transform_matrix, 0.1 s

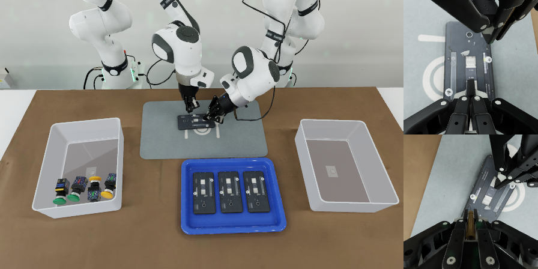R 339 -47 56, -1 -1 -100, 90 44 -1, 11. L 361 23 25, -6 -62 -78, -99 -3 11, 0. Camera 1037 -33 853, -58 3 -81, 3 100 2
right matrix: -0.442 0.897 -0.012 0.339 0.897 0.442 -0.007 -0.047 -0.001 -0.014 -1.000 0.056; gripper: 0.011
left matrix: 0.090 -0.994 -0.065 0.361 -0.784 -0.031 -0.621 0.023 0.615 0.106 -0.781 0.025; gripper: 0.000

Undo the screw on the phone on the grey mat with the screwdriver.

right matrix: -0.438 0.899 -0.019 0.336 0.899 0.438 -0.005 -0.045 0.004 -0.019 -1.000 0.060; gripper: 0.000
